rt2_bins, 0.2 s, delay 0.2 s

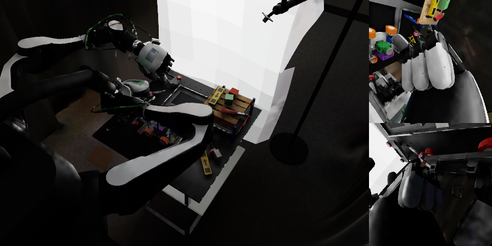R 362 128 97, -4 46 -89, -99 -13 -2, 73, tips 33 119 72, 36 21 79, 23 74 6, 39 72 -7, 54 70 -19. L 504 97 153, -24 -14 -96, -4 -99 16, 36, tips 35 -105 75, 36 -43 78, 19 -74 13, 34 -73 -1, 49 -73 -14. Camera -164 -429 899, 55 34 -77, 53 -85 0

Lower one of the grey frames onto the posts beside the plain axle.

0 117 118 139 151 137 142 173 128 128 128 128 128 128 128 128 128 128 128 128 128 128 128 128 128 128 128 128 128 143 128 128 128 128 128 128 128 128 128 128 128 128 128 128 128
